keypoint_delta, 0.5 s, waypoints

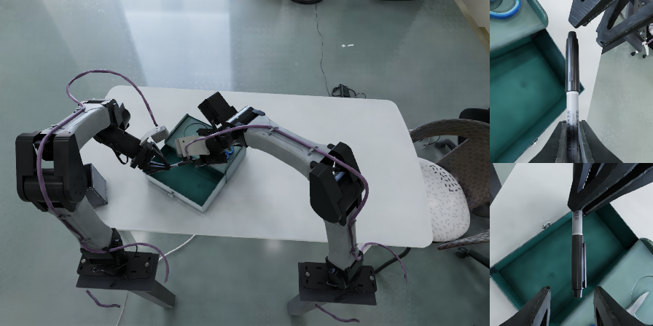R -121 731 447, -61 79 2, -31 -26 91, 31. L -209 749 435, 78 60 -19, 23 -55 -80, 8. Camera 918, 2 86 51, 100 -2 0

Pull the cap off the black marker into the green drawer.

R481515502497499512502500504 L500500500497506506500497493
